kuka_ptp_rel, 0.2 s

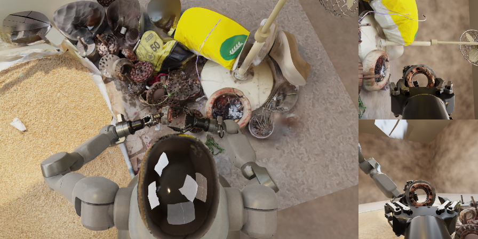R joints -43 73 -4 51 40 31 -75, 412 63 285, 10 97 21, 99 -9 -9, 97. L joints 37 -46 38 -61 -106 25 69, 418 76 292, 32 -93 16, -14 12 98, 77. Camera -4 -2 1552, 31 2 -95, 5 -100 0

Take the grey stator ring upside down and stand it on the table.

R: PTP_REL {A1 0.14, A2 0.42, A3 -0.80, A4 0.33, A5 -0.37, A6 -0.06, A7 1.24}
L: GRIP(36.1)
